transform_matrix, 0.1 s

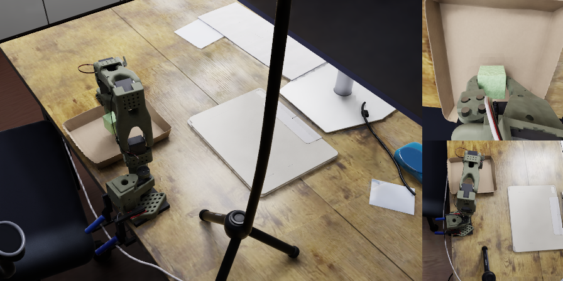R 50 195 44, 1 2 -100, 3 -100 -2, 33. Camera -318 -604 797, 45 56 -69, 78 -63 0
matrix: 0.999 0.032 0.006 0.050 0.032 -0.999 0.023 0.195 0.007 -0.022 -1.000 0.044; gripper: 0.033

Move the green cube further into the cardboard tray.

matrix: 0.999 0.041 0.005 0.047 0.041 -0.999 0.020 0.193 0.006 -0.020 -1.000 0.027; gripper: 0.000
